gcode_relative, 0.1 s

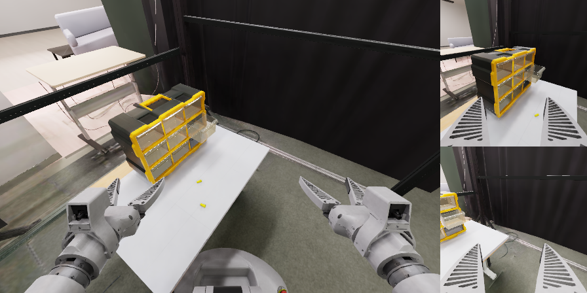R 345 -274 282, 93 -3 -36, -3 -100 0, 119. L 345 250 282, 93 -2 -36, -1 -100 3, 119. Base. Camera 56 25 707, 71 0 -70, 0 -100 0

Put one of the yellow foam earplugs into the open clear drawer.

M100 (base) 4.8 -1.0 0.0
